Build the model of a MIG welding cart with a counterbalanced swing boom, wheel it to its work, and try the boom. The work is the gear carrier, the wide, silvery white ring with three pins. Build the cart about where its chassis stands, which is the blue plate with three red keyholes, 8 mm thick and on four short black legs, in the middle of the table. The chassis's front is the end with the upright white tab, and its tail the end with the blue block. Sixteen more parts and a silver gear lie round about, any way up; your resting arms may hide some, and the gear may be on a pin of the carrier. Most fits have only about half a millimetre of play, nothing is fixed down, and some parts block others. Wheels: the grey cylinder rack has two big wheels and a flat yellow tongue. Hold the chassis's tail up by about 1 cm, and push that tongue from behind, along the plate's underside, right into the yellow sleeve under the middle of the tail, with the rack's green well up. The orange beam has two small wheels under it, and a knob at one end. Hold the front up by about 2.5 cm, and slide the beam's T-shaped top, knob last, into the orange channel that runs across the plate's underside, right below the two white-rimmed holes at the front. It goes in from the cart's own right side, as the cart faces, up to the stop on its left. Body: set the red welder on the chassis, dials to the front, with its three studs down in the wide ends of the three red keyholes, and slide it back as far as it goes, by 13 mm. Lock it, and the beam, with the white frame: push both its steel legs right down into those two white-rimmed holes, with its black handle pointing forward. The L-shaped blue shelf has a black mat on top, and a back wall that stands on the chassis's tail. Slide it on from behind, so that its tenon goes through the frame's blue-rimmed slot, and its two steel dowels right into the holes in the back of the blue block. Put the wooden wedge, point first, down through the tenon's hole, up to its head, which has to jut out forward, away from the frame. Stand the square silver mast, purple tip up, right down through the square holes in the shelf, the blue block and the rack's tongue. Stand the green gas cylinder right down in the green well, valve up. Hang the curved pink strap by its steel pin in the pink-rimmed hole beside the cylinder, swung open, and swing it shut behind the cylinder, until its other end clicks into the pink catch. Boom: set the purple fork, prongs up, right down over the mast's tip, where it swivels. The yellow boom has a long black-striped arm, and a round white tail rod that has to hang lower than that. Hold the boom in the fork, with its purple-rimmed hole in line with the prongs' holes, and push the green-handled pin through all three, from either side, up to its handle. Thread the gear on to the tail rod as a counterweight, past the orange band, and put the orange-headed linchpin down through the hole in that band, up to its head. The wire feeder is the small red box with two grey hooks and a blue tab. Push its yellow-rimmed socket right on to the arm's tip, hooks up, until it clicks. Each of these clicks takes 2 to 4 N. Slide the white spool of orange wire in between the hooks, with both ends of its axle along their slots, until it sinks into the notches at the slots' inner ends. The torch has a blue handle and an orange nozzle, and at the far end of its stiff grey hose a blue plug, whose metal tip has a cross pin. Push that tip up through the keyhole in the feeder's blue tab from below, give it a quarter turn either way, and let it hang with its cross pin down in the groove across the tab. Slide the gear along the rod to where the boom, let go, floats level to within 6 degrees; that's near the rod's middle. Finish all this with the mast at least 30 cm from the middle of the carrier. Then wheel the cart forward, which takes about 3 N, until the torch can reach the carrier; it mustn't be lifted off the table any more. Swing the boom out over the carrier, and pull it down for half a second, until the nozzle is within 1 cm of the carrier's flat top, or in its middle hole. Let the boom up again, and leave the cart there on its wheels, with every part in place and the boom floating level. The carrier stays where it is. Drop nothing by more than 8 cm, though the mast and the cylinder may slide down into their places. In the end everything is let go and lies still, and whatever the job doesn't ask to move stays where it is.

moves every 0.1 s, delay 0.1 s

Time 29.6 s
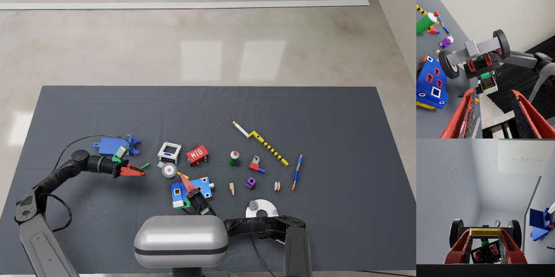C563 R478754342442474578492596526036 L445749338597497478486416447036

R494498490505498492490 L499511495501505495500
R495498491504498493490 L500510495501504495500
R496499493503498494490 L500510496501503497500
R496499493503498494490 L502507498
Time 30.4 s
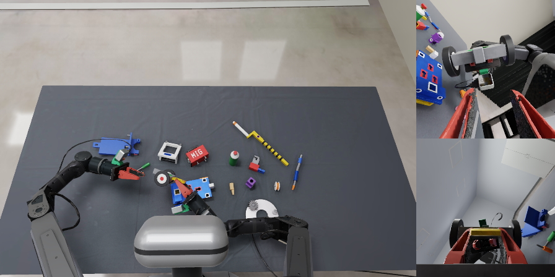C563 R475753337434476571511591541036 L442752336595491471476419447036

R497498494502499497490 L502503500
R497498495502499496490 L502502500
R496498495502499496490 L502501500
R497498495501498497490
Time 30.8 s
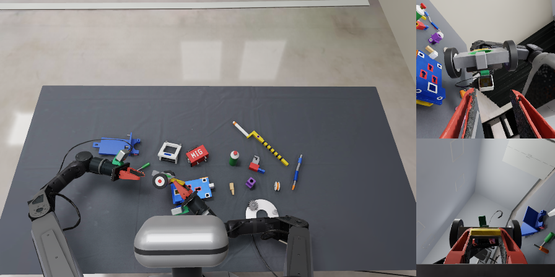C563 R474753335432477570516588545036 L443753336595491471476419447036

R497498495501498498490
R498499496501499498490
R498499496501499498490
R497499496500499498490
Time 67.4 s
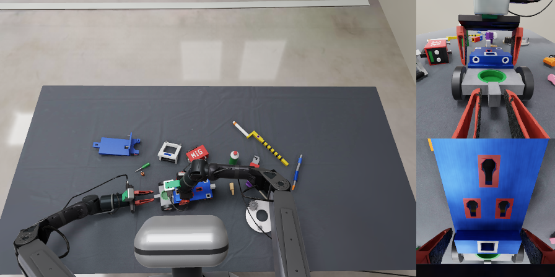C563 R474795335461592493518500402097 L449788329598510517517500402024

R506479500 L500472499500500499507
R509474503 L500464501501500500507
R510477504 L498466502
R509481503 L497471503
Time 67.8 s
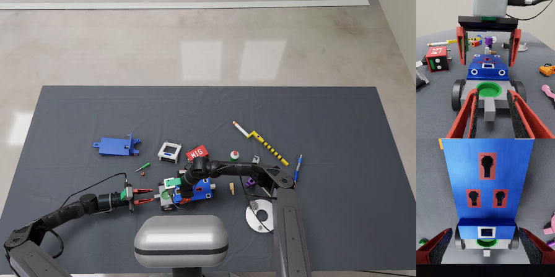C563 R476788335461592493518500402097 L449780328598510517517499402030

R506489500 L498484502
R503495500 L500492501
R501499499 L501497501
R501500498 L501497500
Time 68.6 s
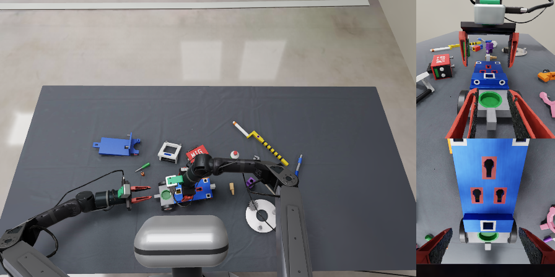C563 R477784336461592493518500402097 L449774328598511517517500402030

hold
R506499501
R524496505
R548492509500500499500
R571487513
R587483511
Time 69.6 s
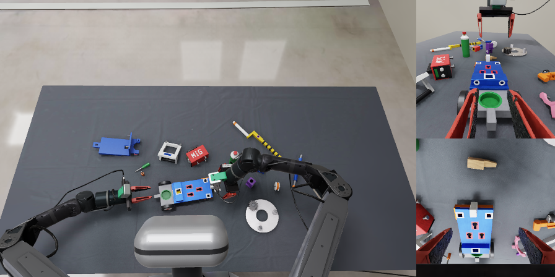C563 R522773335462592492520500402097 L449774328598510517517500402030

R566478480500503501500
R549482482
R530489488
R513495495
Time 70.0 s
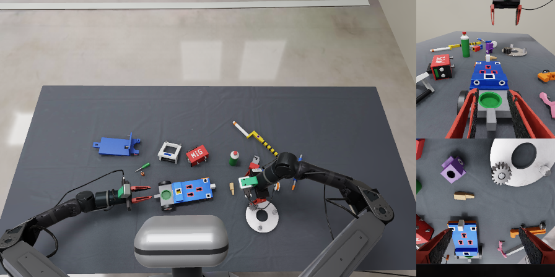C563 R545766328461592492517499402097 L449774328598510517517500402030

R502498499
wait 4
L502500499500501499500
L508499495500504499500
L517498488500508499500
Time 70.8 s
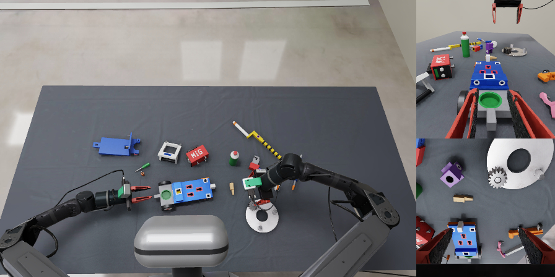C563 R547765328461592493517500401097 L449774328598511517517500401030

L526495480500512498500
L535494474501516497500
L540493467501520498500
L543494462502522499500
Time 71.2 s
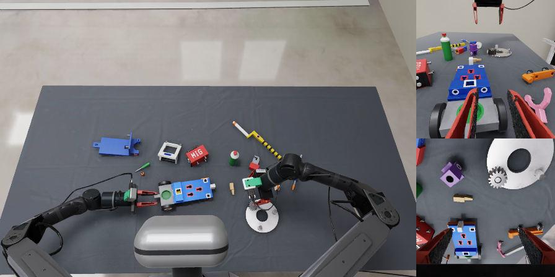C563 R547765328461592493517500401097 L457774320599510501501500400030

L543494458503524499500
L542496454503526501500
L539499452504528503500
L536501452506528504500
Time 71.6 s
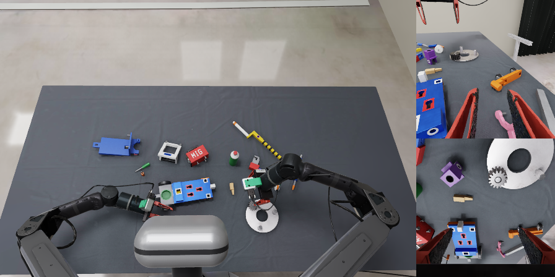C563 R547765328461592493517500401097 L471774304594514469469501405030

L532505454507528506500
L529508456508527508500
L526511462511526509500
L523512468513524510500
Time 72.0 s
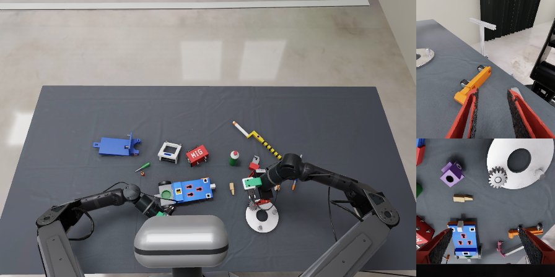C563 R547765328461592493517500401097 L480777289578526443441502420030

L521514475515521511500
L520514482516518511500
L520514489517516510500
L521512495518513509500
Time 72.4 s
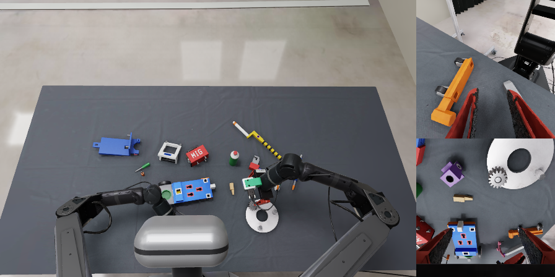C563 R547765328461592493517500401097 L487785279551554433419503441030

L522510499518510508500
L522507503518508507500
L522505506517506505500
L521502507515504504500
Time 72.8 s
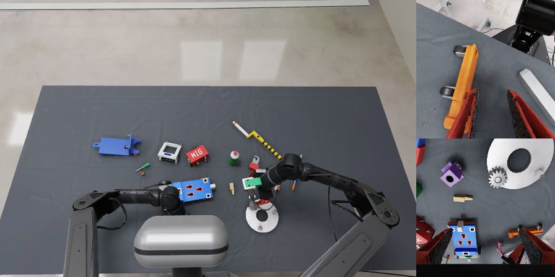C563 R547765328461592493517500401097 L493790281537573442414504450030

L519500506513503503500
L517499505511502502500
L513498504508501501500
L508498501505501500500
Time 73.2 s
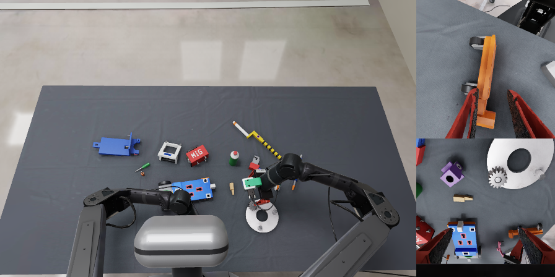C563 R547765328461592493517500401097 L500791285531585457412509453030

L504499500
hold
hold
hold
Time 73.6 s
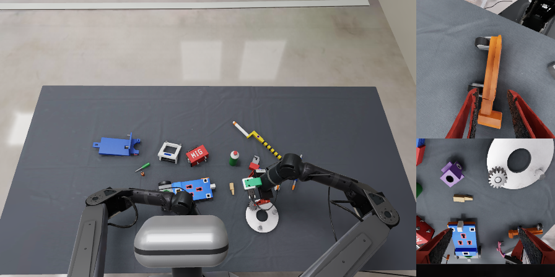C563 R547765328461592493517500401097 L501791285531586460412510453030

hold
hold
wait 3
L502505497
L504510494499501500500
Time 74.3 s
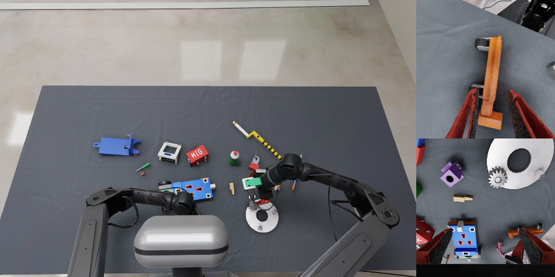C563 R547765328461592493517500401097 L502791285531586460412511454030

L505512490
L504510491
L504510492
L505512493
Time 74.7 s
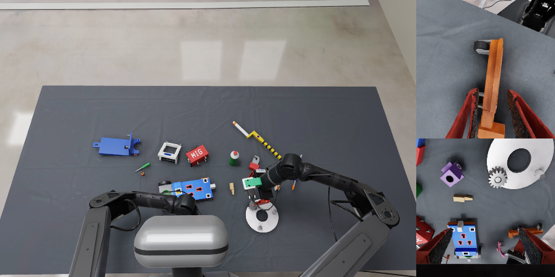C563 R547765328461592493517500401097 L503794283531586460411510455030

L505514491
L504511492
L502508494
L502506496
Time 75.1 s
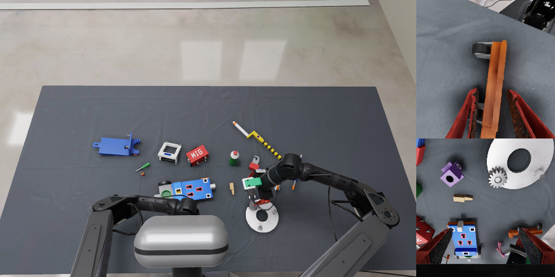C563 R547765328461592493517500401097 L505798281531586460411510455030

L501504497
L501502498
L500501499500500500469
L500501499500500500469
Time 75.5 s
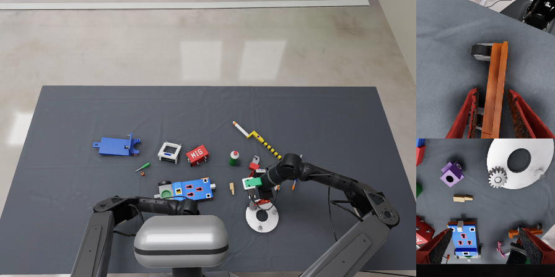C563 R547765328461592493517500401097 L505799280531586459411510455024

L500501499500500500482
L500501499499500500485
L500501499499500500485
L500501499500500500485
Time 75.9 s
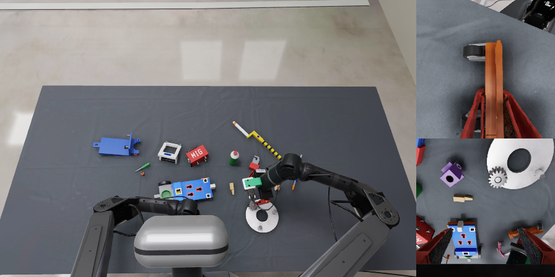C563 R547765328461592493517500401097 L505799280531586460411510455016

L500497499
L500492499
L500482499
L500472500
L499466503
L499464504
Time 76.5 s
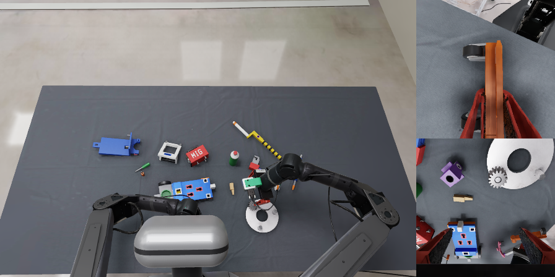C563 R547765328461592493517500401097 L505793279530586458412509454016

L500476504
L501489504
L501496502
L501497500
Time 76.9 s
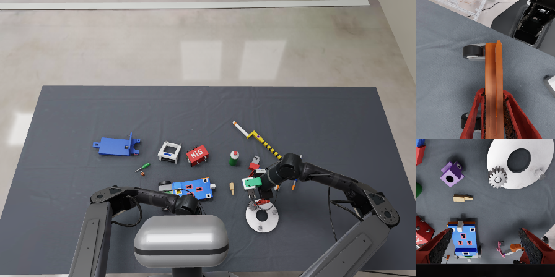C563 R547765328461592493517500401097 L504786281530587460411510455016

L501498499
L501498499
hold
hold
hold
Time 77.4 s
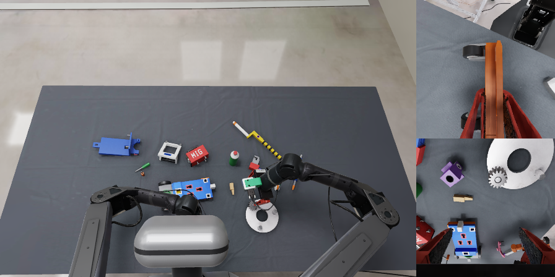C563 R547765328461592493517500401097 L505786280530586459411510455016

hold
R498499495501503503495 L501498501497497499490
R495498490501505506495 L501497503495493497490
R495498486502507507486 L500498506494491497490
R497499486502508507488 L497499508494491498490
R497499485501507508493 L497499508494491498490
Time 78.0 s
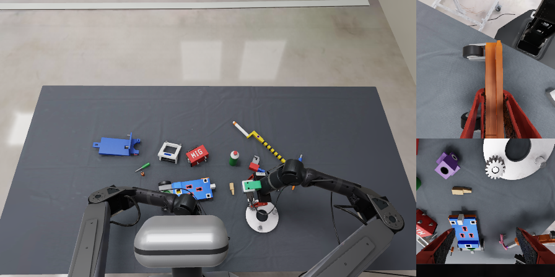C563 R544764325455589497512502401089 L507784279536582456414511449016

R499500489501506506500 L497500508495492498490
R498500489501506505489 L497501508495492498490
R496499487501506506489 L498500507494491498490
R495499485501507507493 L498500507494490498490
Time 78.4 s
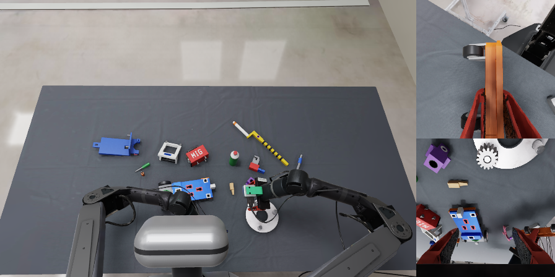C563 R542763320446584503502505400075 L508782281545576454421510439016

R497499488501506506500 L498500507495492499490
R497499487501506506489 L497500506495492498490
R496499487501507507489 L498500506494491498490
R496499485501507507494 L497501506493491498490
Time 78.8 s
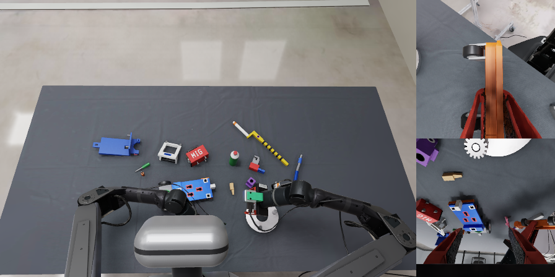C563 R539762315439578510493507400065 L508781283553571454429508431016

R497499487501506506500 L498501505494492498490
R497499487501506506489 L498501506494492498490
R496499486501507507489 L498500506494491498490
R495498485501507507493 L498500506493490498490
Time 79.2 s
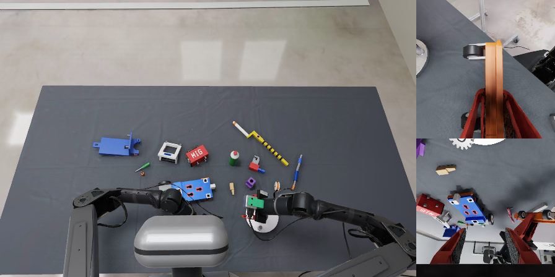C563 R537761311433572517484507402055 L509779284561565454436505423016

R497499487501505506500 L497501505494492498490
R496499487501505506493 L497501505494492498490
R496499486500507506494 L498500505494492498490
R495498484501507507500 L498500505494491497490
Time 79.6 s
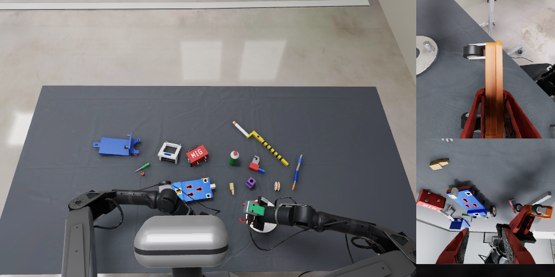C563 R535760306428565524474507404047 L510778285568558456445501416016

R496499486501505506500 L498501505494492498490
R496499486501505506500 L497502505494492498490
R495498486501506507500 L499500505494492498490
R494499483501506507500 L498500505493491498490
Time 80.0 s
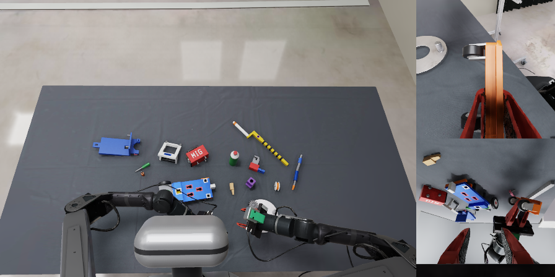C563 R532759302425558532465506406046 L510777287575552459454496411016

R496499485500505506500 L498500504494492498490
R495499485500505506500 L498500503494492497490
R495498486501506506500 L498500503494492497490
R494499483501506506500 L498500504493491497490
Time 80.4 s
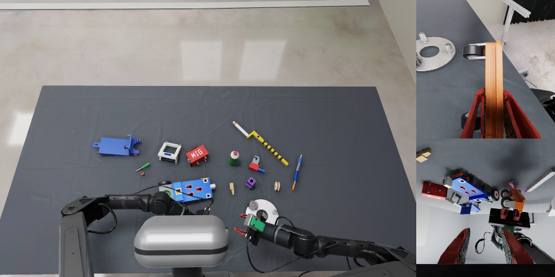C563 R530758297422550539457504410046 L511776289581545464464491407016

R496500486500505505500 L498500503494493498490
R495500486500505505500 L498499504493490497490
R495499487501506506500 L500497506490486495490
R496500489500503504500 L499498506489485495490
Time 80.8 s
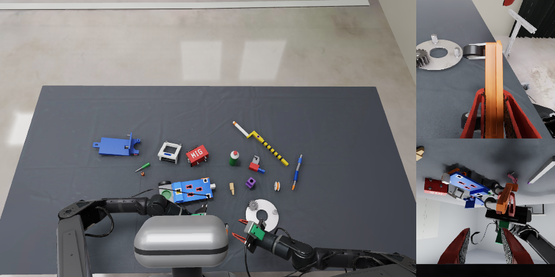C563 R528757293423543547449502414046 L512773290588537471476483405016

R498501493 L498499506488485495490
R499499498 L499497506489486494490
L499498506489486495490
L499498505489485495490
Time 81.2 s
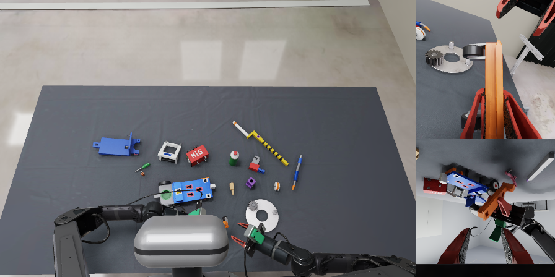C563 R528758291422541548448500415046 L513771294595526485493468405016

L499497505489485494490
L500497504490486494490
L500497504490486495490
L500496504491486495490
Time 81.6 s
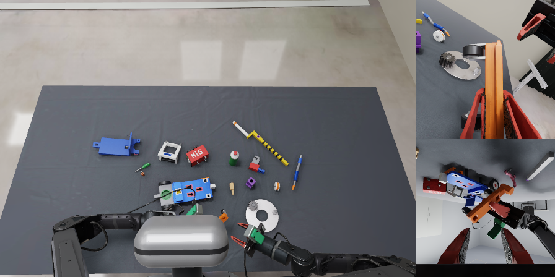C563 R528758291422541547448500415046 L514769297598517502511452413016

L500497505491486495490
L500499505491485495490
L501498505491485495490
L502496504491485494490
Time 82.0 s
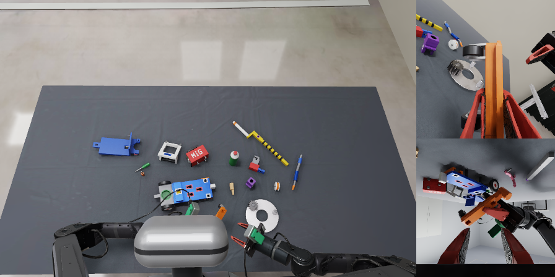C563 R528757291422541547448500415046 L514766300597511521523438425015

L502496504490485494490
L504495502490487494490
L504495502490488495490
L503496501493491496490
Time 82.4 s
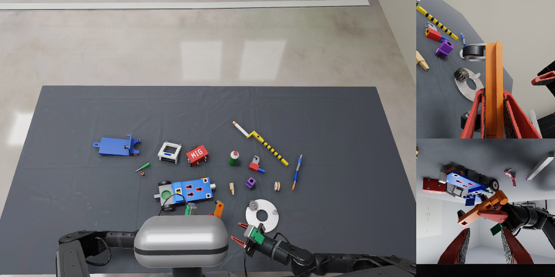C563 R528757291422541547448500415046 L514765303592507537531428438015

L503496501494492496490
L503497503493491496490
L503496503493491496490
L503496500496494498490
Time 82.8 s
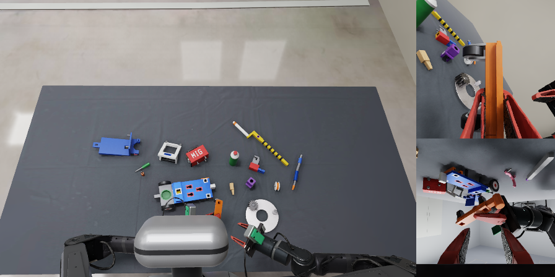C563 R528757291422541547448500415046 L515763305586507550534419452015

L502497500497495498490
L501497502495494497490
L502498502495493497490
L502497501496494497490
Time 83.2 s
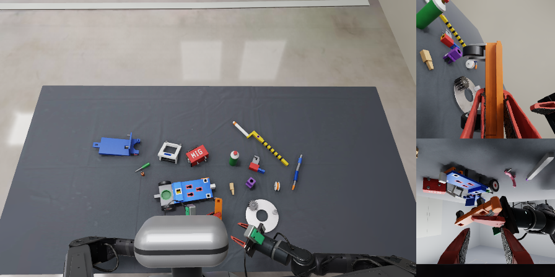C563 R528757291422541547448500415046 L515762306582507557535416460015

L502497500496495498490
L501497501497495498490
L502497501497496498490
L502498501497496498490
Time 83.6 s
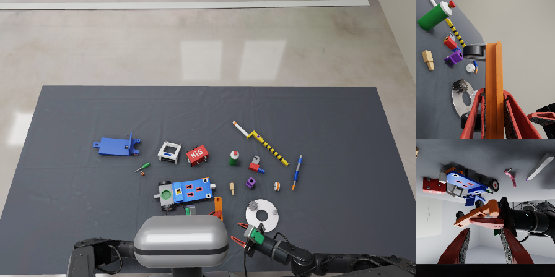C563 R528757291422541547448500415046 L516761307579508561535413466015

L501498501497496498490
L501498501497495498490
L501498501497495498490
L501498501497496498490
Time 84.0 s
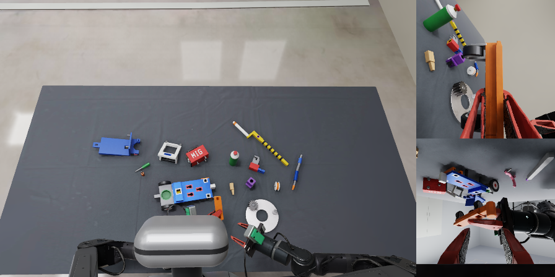C563 R528757291422541547448500415046 L516761307575509565535411472015

L501498500498497499490
L500498501498497499490
L501498501498497499490
L501498501497496498490
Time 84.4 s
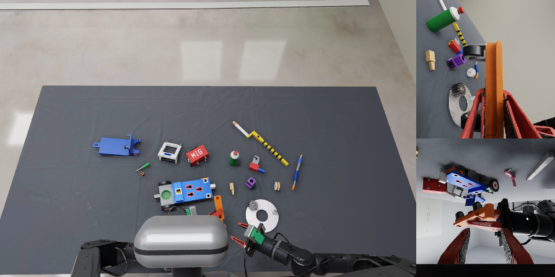C563 R528757291422541547448500415046 L517760308572510568534409477015

L501498501497496498490
L501498500498497499490
hold
hold
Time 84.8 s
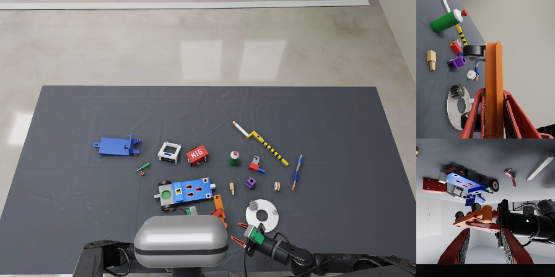C563 R528757291422541547448500415046 L517759308570511571534408481015

hold
hold
hold
hold
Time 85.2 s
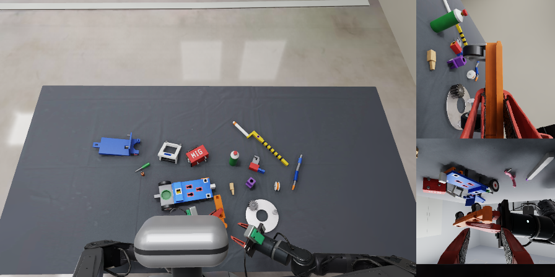C563 R528757291422541547448500415046 L517759308569511571534408482015

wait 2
R496502502
R493504503
R489505503500499502500
R490505504
R492506505500499501500
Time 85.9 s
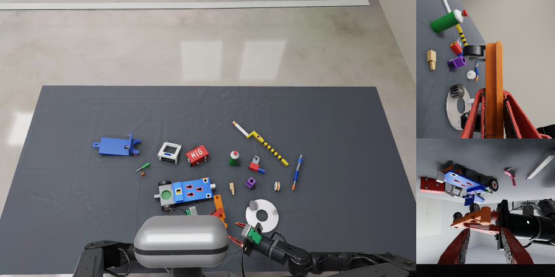C563 R525758291422540547448500414046 L517759308569511571534408482015

R494504504
R495504504
R495504504
R495504504
